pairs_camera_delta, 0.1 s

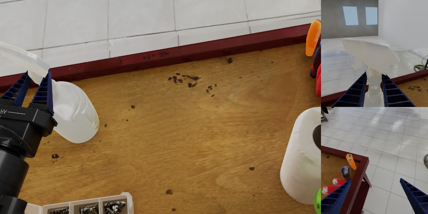R 409 -143 734, -21 -34 92, 91 -42 5, 103. L -209 -57 728, 22 -89 41, 96 12 -26, 31. Camera 796, -17 -44 -88

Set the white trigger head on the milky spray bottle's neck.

L: position x=+1 y=+0 z=+4 rotation rx=-0.1 ry=+0.0 rz=+0.0 grip=-31
